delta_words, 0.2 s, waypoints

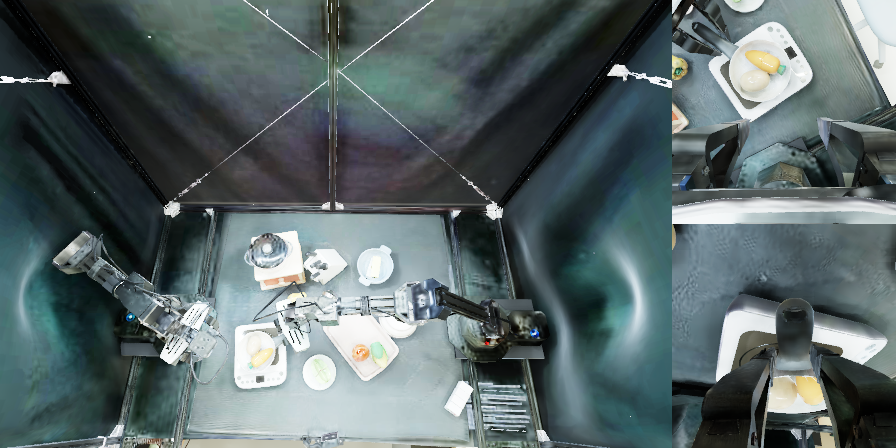R -157 1180 202, -30 94 -16, 43 -1 -90, 26. L -329 1024 159, 33 93 -17, -47 0 -88, 63. Camera 1249, 0 90 44, 100 0 0

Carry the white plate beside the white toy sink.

R left 1 up 4 near 3 ccw 1 close 26 L right 0
